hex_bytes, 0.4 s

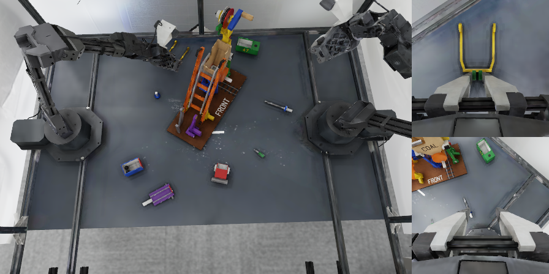R 309 670 480, -34 86 37, 74 0 67, 45. L -161 950 615, 25 88 41, 86 0 -52, 18. Camera 968, -1 95 30, 100 1 0

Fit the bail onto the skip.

80080080080080080042CA517E34AC8678247ECFFF
